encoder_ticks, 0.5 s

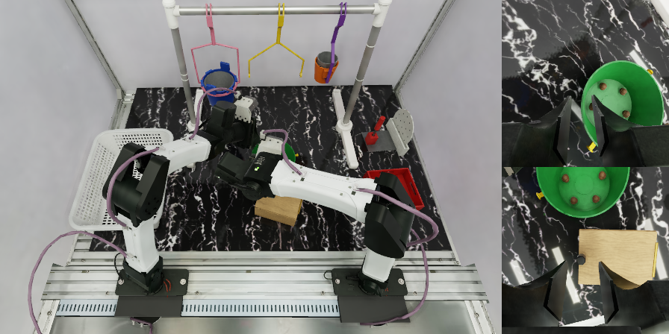R joints 61 105 88 -60 41 74, 253 -10 135, 65 -17 -74, -28 -96 -3, 39. L joints -28 113 73 7 17 -9, 444 11 96, 57 -64 -51, -59 -76 29, 24. Camera -119 10 850, 51 2 -86, 0 -100 -2
2746,3247,3044,1365,2509,2889,39,1728,3330,2882,2127,2243,1944,24

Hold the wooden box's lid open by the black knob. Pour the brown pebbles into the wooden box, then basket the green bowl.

2768,3289,3078,1324,2562,2937,40,1728,3330,2882,2127,2243,1944,24
